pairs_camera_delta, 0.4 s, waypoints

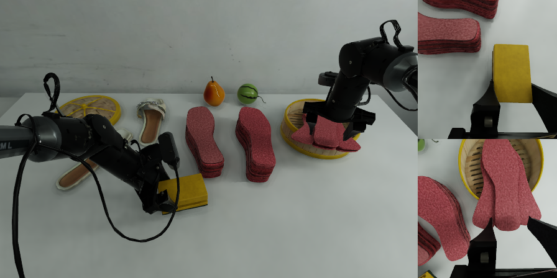R 295 -18 610, 11 58 81, 93 22 -28, 71. L -88 121 542, 46 58 68, 27 63 -72, 61. Camera 512, 1 -74 -67

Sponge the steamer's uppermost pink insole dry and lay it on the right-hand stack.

R: position x=+5 y=+16 z=+19 rotation rx=-2.1 ry=-1.7 rz=-0.9 grip=+1 | L: position x=+0 y=+0 z=+0 grip=-12
